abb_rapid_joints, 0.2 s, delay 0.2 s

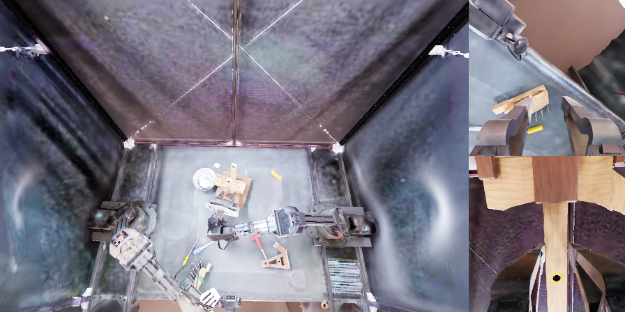R joints 7 51 -28 -69 105 -59, 139 19 119, 94 -27 -23, 28 96 1, 22. L joints -38 33 -23 -2 92 -171, -310 118 108, 11 17 -98, -64 76 6, 33. Camera -165 3 1142, 42 -1 -91, 1 -100 1
T_ROB_R: MoveAbsJ [7.1,51.3,-28.5,-68.5,105.0,-59.4], vmax, fine, tool0;
T_ROB_R: g_MoveTo 21.7;
T_ROB_L: MoveAbsJ [-38.3,33.0,-22.7,-2.1,92.2,-170.6], vmax, fine, tool0;
T_ROB_L: g_MoveTo 33.1;

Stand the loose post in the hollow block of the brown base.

T_ROB_R: MoveAbsJ [7.2,51.6,-28.0,-67.7,104.7,-59.3], vmax, fine, tool0;
T_ROB_R: g_MoveTo 44.5;
T_ROB_L: g_MoveTo 33.4;
